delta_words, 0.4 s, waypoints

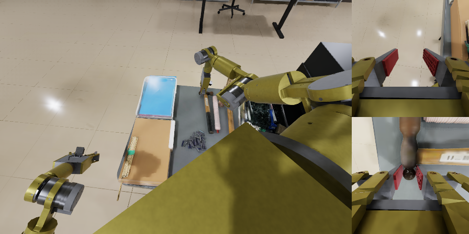R 187 793 781, -1 99 14, -1 14 -99, 28. L -409 680 272, -21 79 57, 97 23 3, 53. Base. Head -35 54. Camera 823, 0 81 58, 100 0 0

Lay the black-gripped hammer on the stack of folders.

R left 4 up 24 close 28 L tipaway 0 open 1 B500500500 E501500
